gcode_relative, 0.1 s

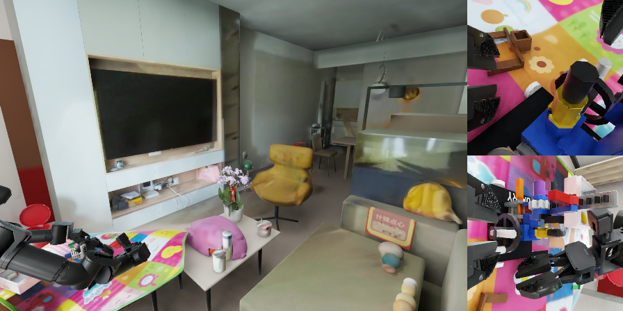R 436 -132 109, -14 86 -49, 99 15 -2, 25. L 522 0 45, 37 -57 -74, -66 40 -64, 19. Camera -243 -1218 1021, 89 39 -24, 41 -91 0

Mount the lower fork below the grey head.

T1 G91 G1 X-0.6 Y1.1 Z-1.4 A0.0 B0.0 C0.0 S24.6
T2 G91 G1 X0.0 Y0.0 Z0.0 A0.0 B0.0 C0.0 S18.7
